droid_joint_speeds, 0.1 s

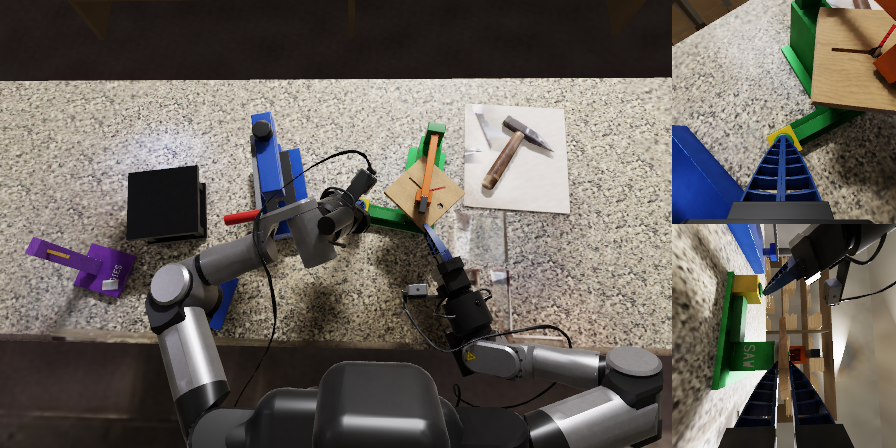R joints -39 -79 83 -132 68 62 -55, 423 -160 107, 91 41 0, 0 0 100, 14. L joints -75 44 -53 -101 59 73 56, 493 -4 75, 47 -35 -81, -60 -80 0, 0. Camera 147 1 1083, 28 5 -96, 2 -100 -4

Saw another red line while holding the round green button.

[-0.03, -0.01, -0.02, 0.02, -0.04, -0.03, 0.03, 1.00, 0.00, 0.00, 0.00, 0.00, 0.00, 0.00, 0.00, 1.00]
